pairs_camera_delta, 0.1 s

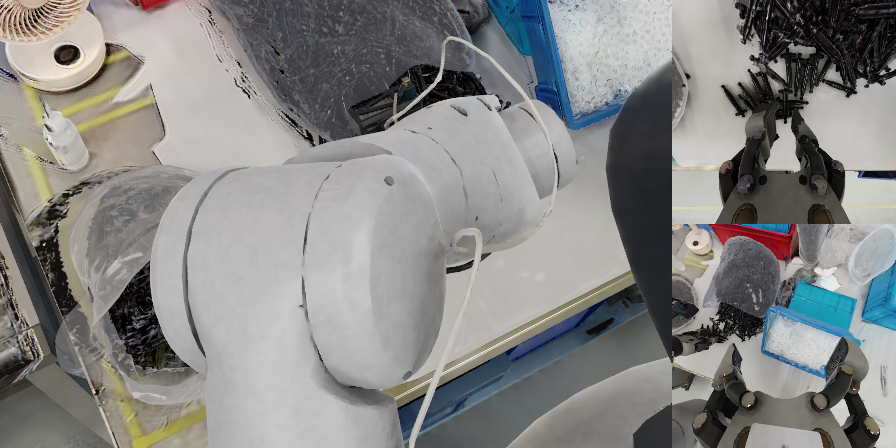R 314 -264 772, -56 -24 79, 70 -65 30, 121. L 91 -13 899, -15 13 98, 88 -43 20, 16. Camera 843, 0 -43 -90

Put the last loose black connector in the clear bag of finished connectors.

L: position x=+0 y=+5 z=+10 rotation rx=+0.0 ry=+0.0 rz=+0.1 grip=+1
